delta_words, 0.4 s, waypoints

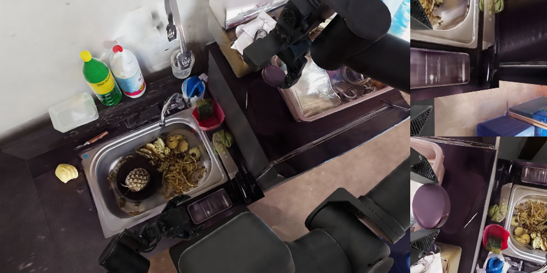R 184 651 373, 0 100 0, -60 0 80, 67. L -26 1042 38, 63 71 32, 45 0 -89, 102. Camera 1134, 0 96 30, 100 0 0

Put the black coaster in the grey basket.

R right 36 down 5 away 48 tipnear 2 cw 19 tipleft 2 close 13 L right 0 open 1
